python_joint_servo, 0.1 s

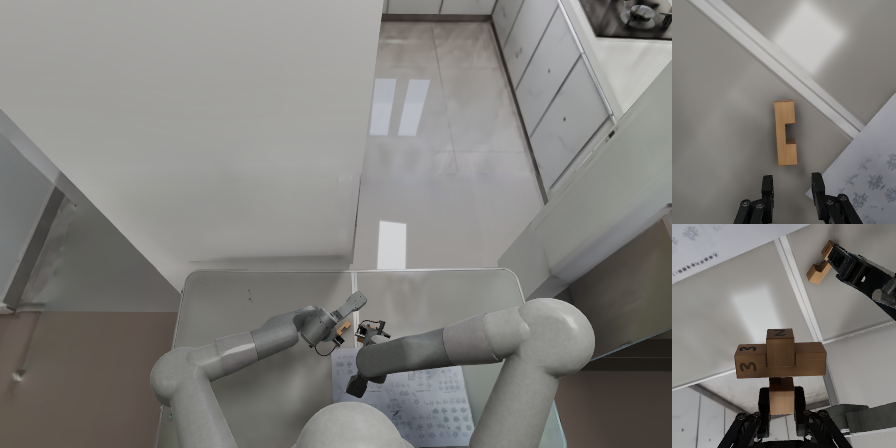R joints 121 21 -130 -128 3 35 52, 356 -78 221, 45 -5 -89, 32 94 11, 18. L joints -62 28 92 -94 -104 56 41, 383 25 60, 16 -18 -97, -73 -69 0, 32. Camera 79 29 1342, 48 -1 -88, -2 -100 0
right.servo_j([2.116, 0.366, -2.270, -2.231, 0.050, 0.608, 0.908])
right.gripper.move(0.018)
left.servo_j([-1.083, 0.488, 1.602, -1.648, -1.821, 0.973, 0.710])
left.gripper.move(0.032)

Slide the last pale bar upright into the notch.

right.servo_j([2.116, 0.405, -2.268, -2.236, 0.001, 0.438, 0.852])
right.gripper.move(0.003)
left.servo_j([-1.083, 0.489, 1.603, -1.648, -1.820, 0.973, 0.707])
